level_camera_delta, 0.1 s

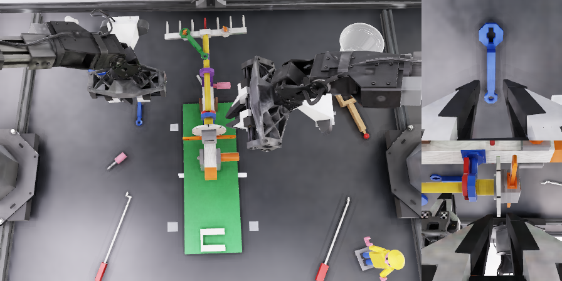R 27 629 227, -58 82 -1, 4 1 -100, 12. L -171 752 313, 0 100 -1, 100 0 1, 21. Camera 800, -1 96 29, 100 1 0

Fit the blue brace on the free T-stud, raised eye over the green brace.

R500500500500500500501 L500523501500500500501
